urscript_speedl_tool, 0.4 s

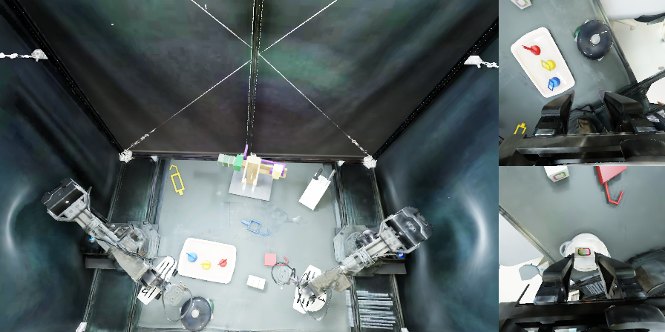R 231 1122 37, 1 100 0, 48 0 88, 36. L -253 1081 61, 18 98 -12, -55 0 -84, 50. Camera 1227, 3 90 44, 100 -3 0

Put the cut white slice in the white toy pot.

speedl(in_tool([-0.039, 0.012, 0.008, 0.00, -0.01, 0.10]), a=5) # right
rq_move(128) # right
speedl(in_tool([0.000, 0.000, 0.000, 0.00, 0.00, 0.00]), a=5) # left
rq_move(51) # left
